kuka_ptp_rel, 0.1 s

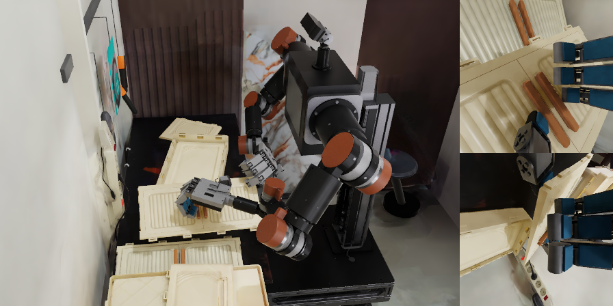R joints 132 -95 -15 63 -126 -46 -60, 267 79 146, 79 17 -58, -41 -56 -72, 0, tips -98 -70 133, -89 -95 125, -49 -85 86, -25 -100 81. L joints -130 -67 -4 103 60 -57 78, 463 173 139, 17 -15 -97, 98 11 16, 21, tips -100 65 136, -100 116 135, -60 109 119, -32 119 108. Camera 501 1559 1322, -9 -82 -56, -99 11 0

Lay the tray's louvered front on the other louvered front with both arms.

R: PTP_REL {A1 1.06, A2 -0.32, A3 -0.37, A4 -0.34, A5 -0.02, A6 0.35, A7 1.35}
L: PTP_REL {A1 0.35, A2 0.49, A3 -0.17, A4 0.06, A5 0.29, A6 -0.29, A7 -0.72}
L: GRIP(19.6)
